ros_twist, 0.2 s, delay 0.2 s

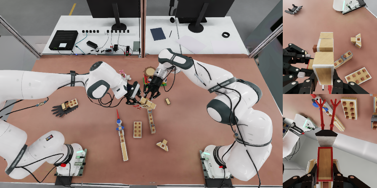R 337 -26 278, -82 48 -30, -34 -84 -42, 32. L 310 17 323, -15 -58 -80, -91 40 -12, 32. Camera 1 -1 1046, 44 1 -90, 1 -100 -1

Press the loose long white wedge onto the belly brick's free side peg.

right_twist: {linear: {x: 0.000, y: 0.000, z: 0.000}, angular: {x: 0.00, y: 0.00, z: 0.00}}
right_gripper: {position: 0.000}
left_twist: {linear: {x: -0.007, y: -0.019, z: -0.010}, angular: {x: 0.00, y: 0.00, z: 0.00}}
left_gripper: {position: 0.000}
